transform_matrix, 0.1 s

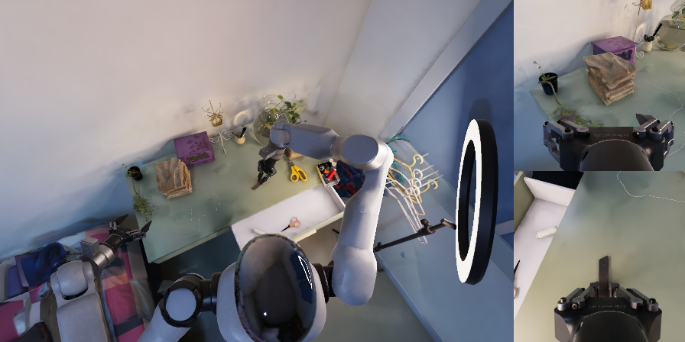R 457 -24 119, -25 33 -91, 79 61 0, 18. L 302 469 232, 77 -30 -56, -36 -93 1, 102. Camera -16 23 1170, 45 -3 -89, -9 -100 -1
right matrix: -0.555 0.794 -0.247 0.457 0.724 0.607 0.327 -0.024 0.410 0.002 -0.912 0.119; gripper: 0.018
left matrix: 0.527 -0.355 0.772 0.302 -0.190 -0.935 -0.300 0.469 0.828 0.012 -0.560 0.232; gripper: 0.102

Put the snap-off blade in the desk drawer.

right matrix: -0.553 0.797 -0.242 0.438 0.727 0.604 0.327 -0.044 0.406 0.005 -0.914 0.147; gripper: 0.000
